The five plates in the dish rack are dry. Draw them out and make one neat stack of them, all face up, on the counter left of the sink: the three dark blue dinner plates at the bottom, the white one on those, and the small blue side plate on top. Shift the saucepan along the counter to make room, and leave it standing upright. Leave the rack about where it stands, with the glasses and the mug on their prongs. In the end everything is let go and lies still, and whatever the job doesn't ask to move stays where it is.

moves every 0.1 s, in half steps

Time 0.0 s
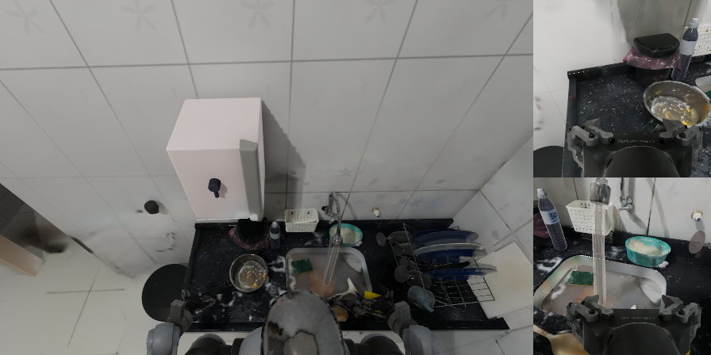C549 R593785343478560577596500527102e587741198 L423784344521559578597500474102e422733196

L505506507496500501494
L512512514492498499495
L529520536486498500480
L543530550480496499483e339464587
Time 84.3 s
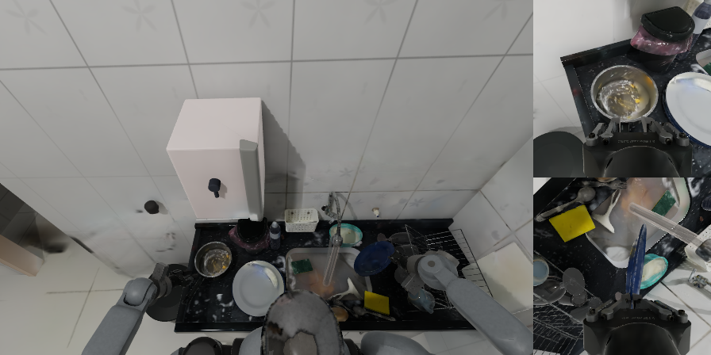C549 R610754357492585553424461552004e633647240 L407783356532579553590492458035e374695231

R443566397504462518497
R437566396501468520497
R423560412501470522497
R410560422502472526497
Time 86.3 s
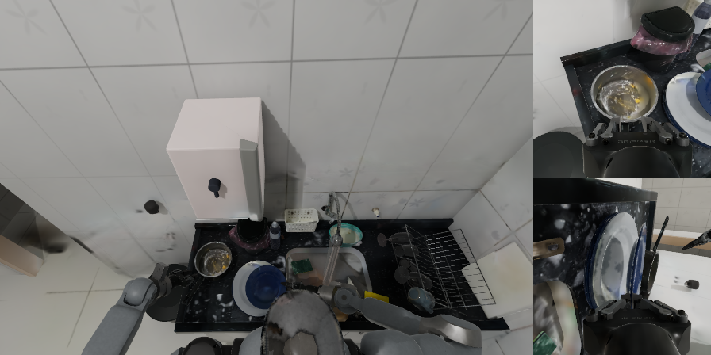C549 R500801351415539535458409499004e638734283 L407783356532579553590492458035e374695231

R436514531501500508497
R459508524501500506497
R484504514
R495498509
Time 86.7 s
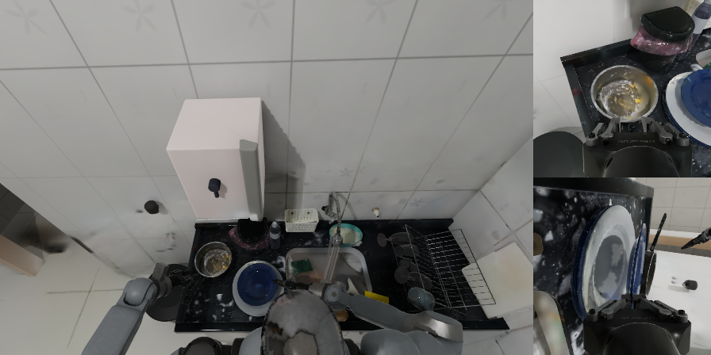C549 R493804354413536534461408499004e632742288 L407783356532579553590492458035e374695231

R501494506
R501494506
R501494506
R501494506
R501496504
R500496502
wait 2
R501512504502500498497
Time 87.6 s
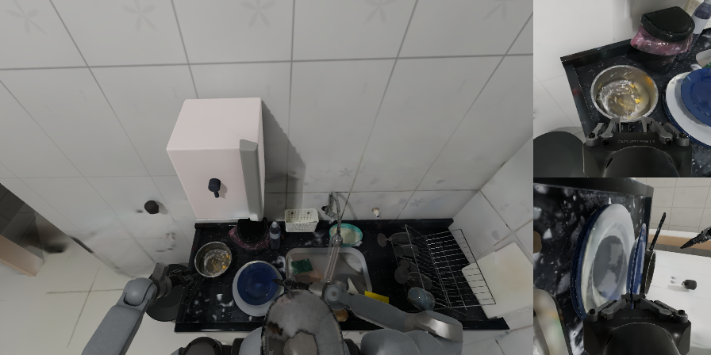C549 R493803354413536535461408499004e632742288 L407783356532579553590492458035e374695231

R499526504503498495497
R498534502
R498534498502500498497
R500528498499500496514
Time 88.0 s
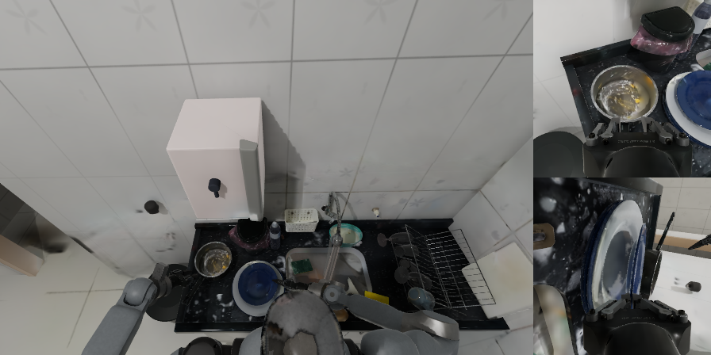C549 R493808355414537535459409496005e631744289 L407783356532579553590492458035e374695231

R499522494497500494507
R499516496495500493517
R497510496495498491512
R499506494491498479512
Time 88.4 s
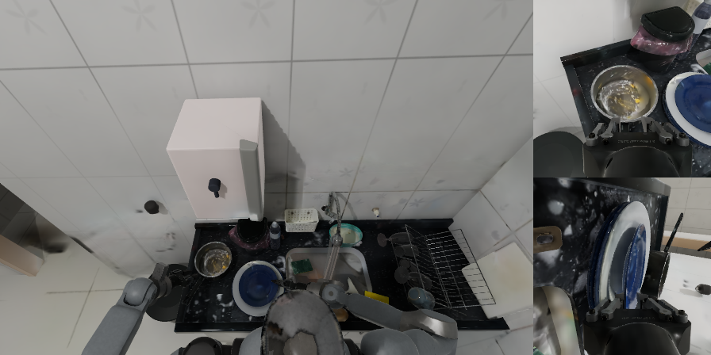C549 R494812355417545534452412500023e630744290 L407783356532579553590492458035e374695231

R501508494488500469505
R499498492488498471500
R505496491490498473500
R517494490496500484500
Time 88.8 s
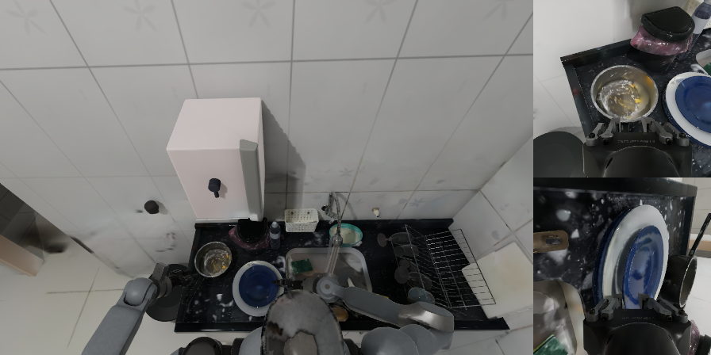C549 R495812354428563529436424506026e629743295 L407783356532579553590492458035e374695231

R524492484e515490480
R538502483e522484471
R538506483
R528506486
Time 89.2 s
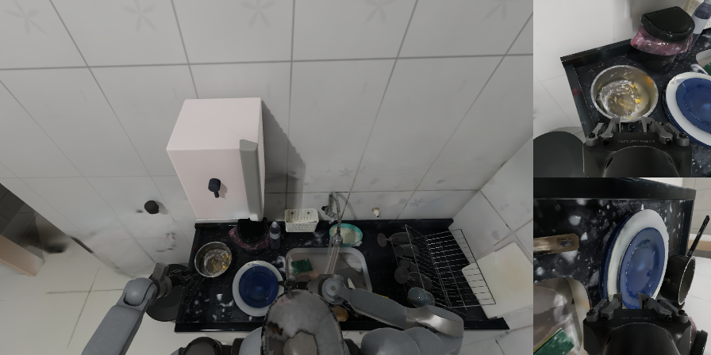C549 R501811352428563530435424506026e633740291 L407783356532579553590492458035e374695231

R520508487
R511508490
R507510493
R503510493
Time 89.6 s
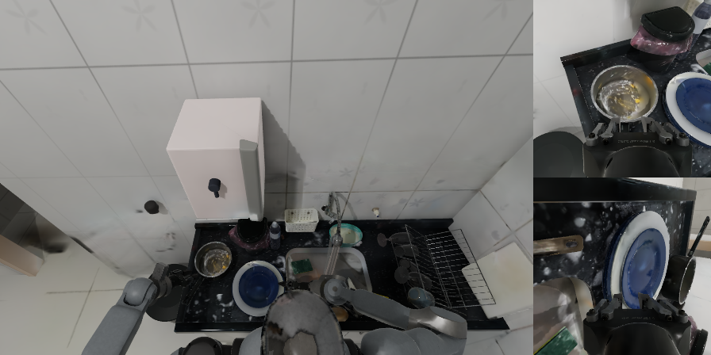C549 R502810352428563530435424506026e634738290 L407783356532579553590492458035e374695231

R505510493
R505510493
R503508495
R504506497
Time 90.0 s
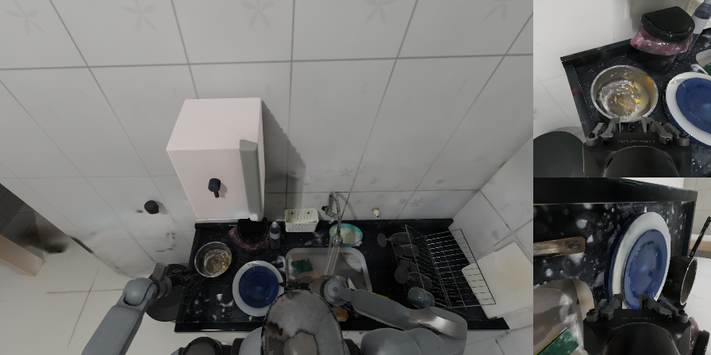C549 R503811351429563529435424506026e634738290 L407783356532579553590492458035e374695231

R502504498
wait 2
R508490497
R515480494
R531450488
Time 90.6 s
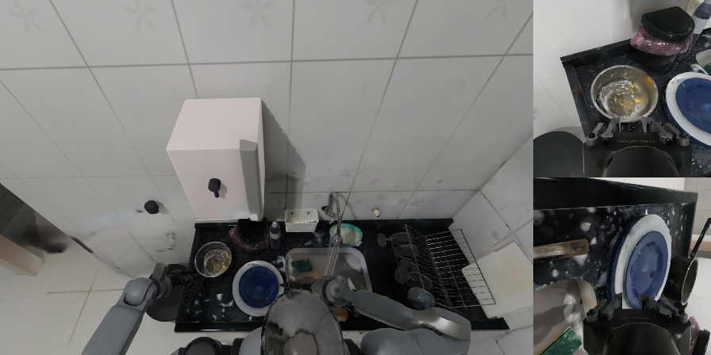C549 R506809349429564529435425507026e637735288 L407783356532579553590492458035e374695231

R542428484
R548418485
R546418483
R533438489
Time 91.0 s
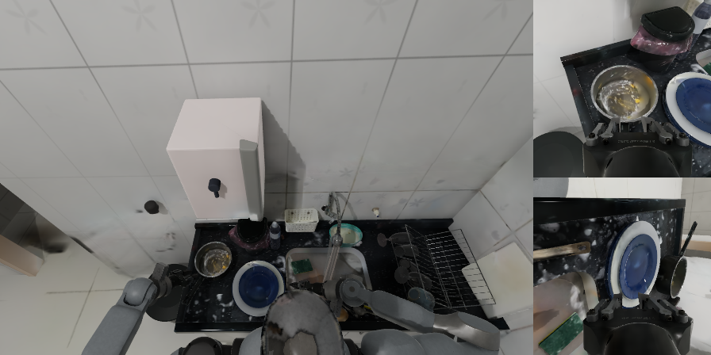C549 R515795346429564529435425507026e644722282 L407783356532579553590492458035e374695231

R520456495
R508476497
R500488502
R496494503
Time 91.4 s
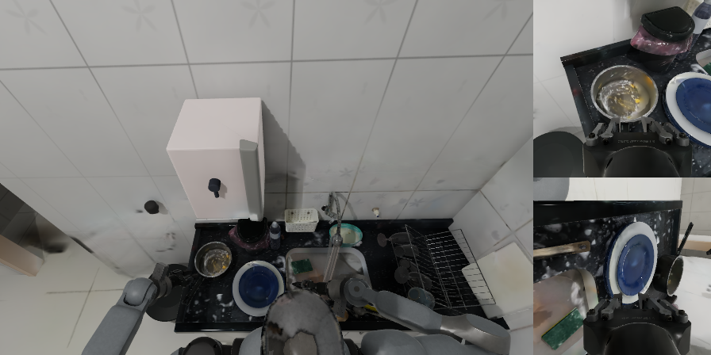C549 R518792345429564529434425507026e646718279 L407783356532579553590492458035e374695231

R496494503
R496494503
R496494503
R496494501
R498496500
hold
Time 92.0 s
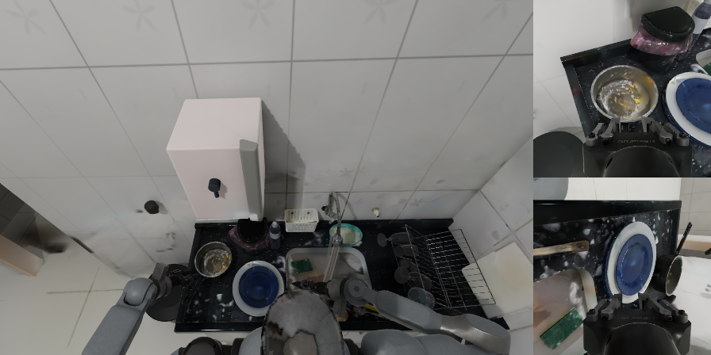C549 R517791345429564529435424506026e646718279 L407783356532579553590492458035e374695231

hold
hold
hold
hold
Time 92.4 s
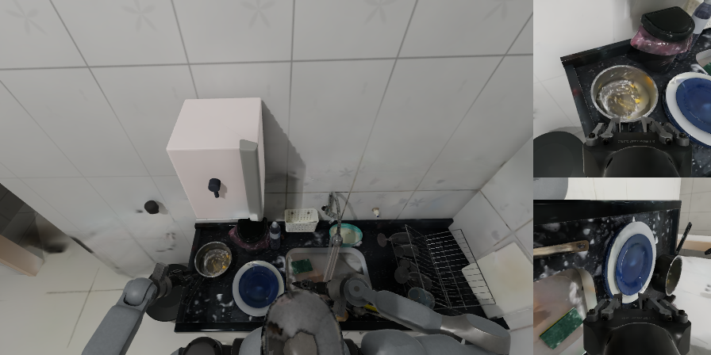C549 R517791345429564529435424506026e646718279 L407783356532579553590492458035e374695231

hold
hold
hold
hold
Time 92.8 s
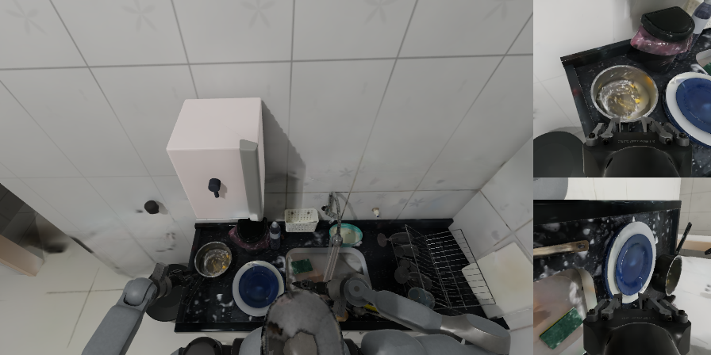C549 R517791345429564529435424506026e646718279 L407783356532579553590492458035e374695231

hold
hold
hold
hold
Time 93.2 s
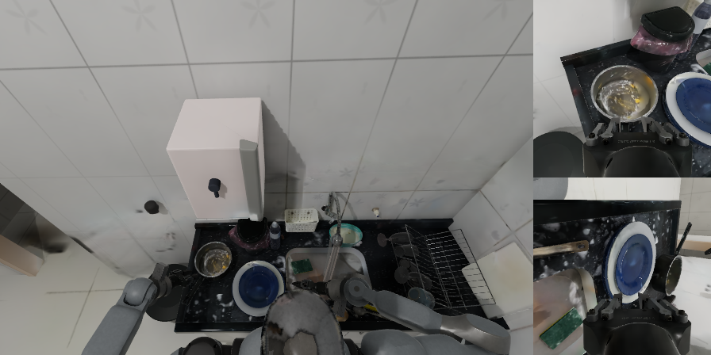C549 R517791345429564529435424506026e646718279 L407783356532579553590492458035e374695231

done
